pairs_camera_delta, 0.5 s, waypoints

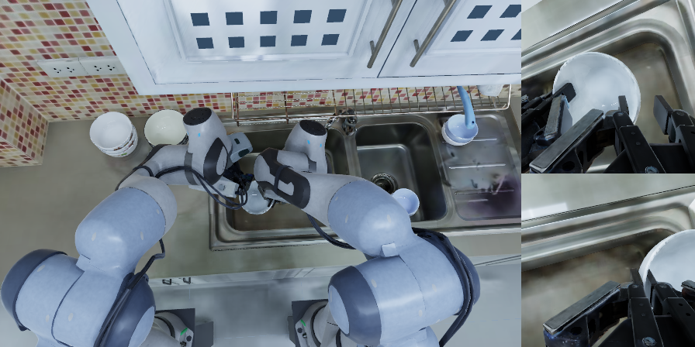R 34 93 1124, -27 60 75, -96 -26 -14, 8. L -68 51 1099, 23 54 81, -92 -15 36, 32. Camera 1210, 0 -35 -93

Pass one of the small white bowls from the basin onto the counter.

R: position x=+0 y=+0 z=+0 grip=-8 | L: position x=+8 y=+14 z=+30 rotation rx=+2.3 ry=-0.3 rz=+2.0 grip=-1
